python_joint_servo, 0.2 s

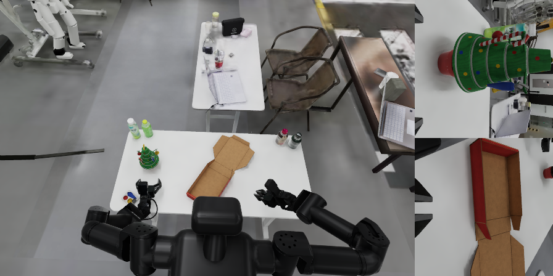R joints -63 -91 99 -128 -56 15 11, 343 -245 157, 41 58 -71, 82 -58 0, 15. L joints -37 63 -106 -88 71 -47 41, 449 369 64, 95 7 -31, 7 -100 -1, 102. Camera -103 28 1376, 55 1 -84, 3 -100 1
right.servo_j([-1.096, -1.587, 1.723, -2.228, -0.982, 0.264, 0.196])
right.gripper.move(0.015)
left.servo_j([-0.648, 1.093, -1.842, -1.532, 1.233, -0.821, 0.710])
left.gripper.move(0.102)

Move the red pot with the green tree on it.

right.gripper.move(0.016)
left.servo_j([-0.628, 1.036, -1.827, -1.484, 1.230, -0.855, 0.789])
left.gripper.move(0.103)
